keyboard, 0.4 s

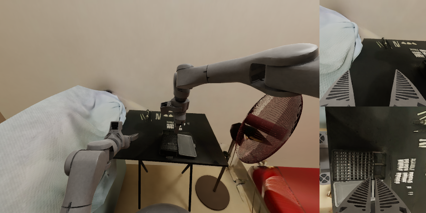R 98 512 589, 0 99 17, 8 -17 98, 8. L -191 515 557, 0 54 84, 100 0 0, 119. Base. Camera 598, 0 50 86, 100 0 0

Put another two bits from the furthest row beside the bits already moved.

R> a11 f1 s16 k2 x1
